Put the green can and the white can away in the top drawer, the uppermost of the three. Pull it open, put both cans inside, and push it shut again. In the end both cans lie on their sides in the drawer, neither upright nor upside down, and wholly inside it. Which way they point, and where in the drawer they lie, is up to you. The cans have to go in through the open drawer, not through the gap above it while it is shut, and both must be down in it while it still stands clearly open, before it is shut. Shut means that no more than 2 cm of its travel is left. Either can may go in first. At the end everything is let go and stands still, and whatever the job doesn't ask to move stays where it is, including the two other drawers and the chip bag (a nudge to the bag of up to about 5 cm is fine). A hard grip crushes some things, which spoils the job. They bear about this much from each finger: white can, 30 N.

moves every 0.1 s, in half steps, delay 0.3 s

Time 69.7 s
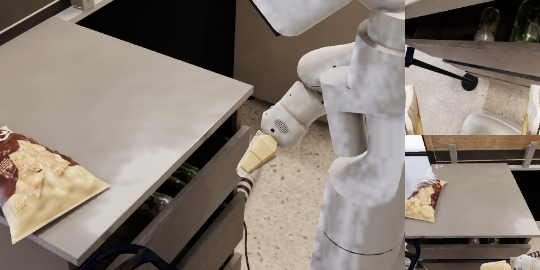C539 R522716489432569475481451415147e617616449

R507502498
R506502497
R506502497
R506502497
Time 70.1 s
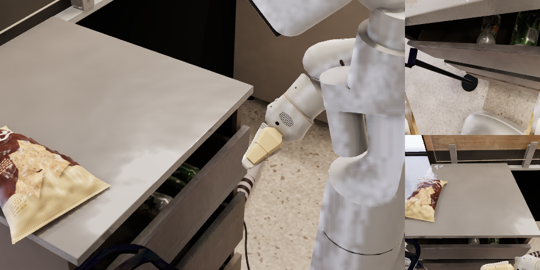C539 R523712489431569476481452415160e619616444

R504502498
hold
hold
hold
hold
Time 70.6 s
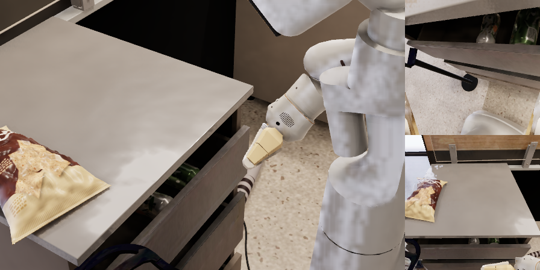C539 R523712489432569476480451415160e619616444

hold
hold
hold
hold
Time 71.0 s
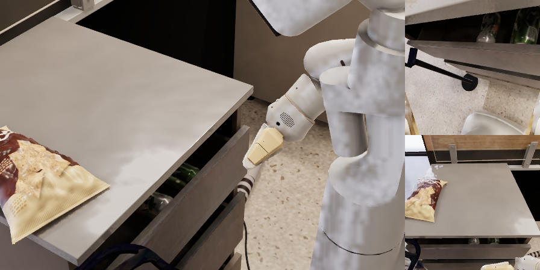C539 R523712489432569476480451415160e619616444

hold
hold
hold
hold
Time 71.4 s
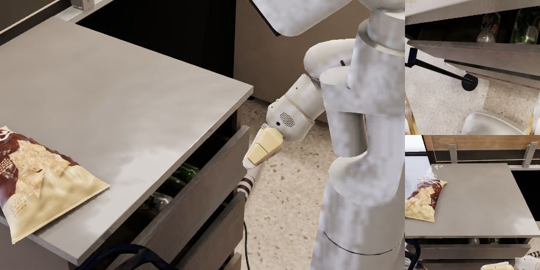C539 R523712489432569476480451415160e619616444

done
